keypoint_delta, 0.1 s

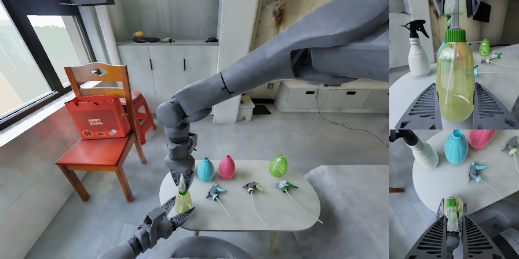R -50 538 376, 0 100 1, 89 0 -46, 36. L -48 688 381, 62 26 74, 76 0 -65, 84. Base. Camera 735, 0 59 81, 100 1 0

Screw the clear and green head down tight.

R498500498496499502504499498 L500500500470500526530500474 B500500500
